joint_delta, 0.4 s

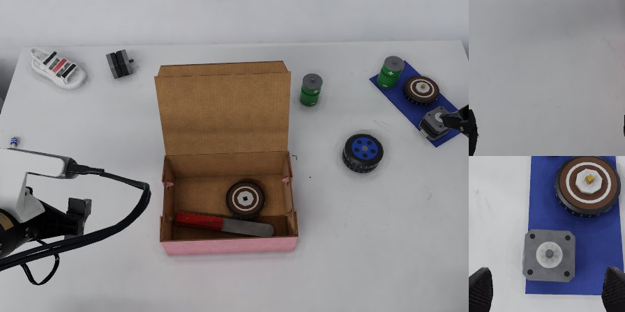R joints -25 111 -75 43 47 -84, 436 -385 97, 50 29 -81, 52 -85 1, 64. L joints -8 50 -35 0 42 -1, 232 269 168, 61 -5 -79, -14 -99 -4, 88. Camera 5 1 706, 49 2 -87, 1 -100 -2

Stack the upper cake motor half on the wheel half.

R500504495522499499499 L500500500500500500501
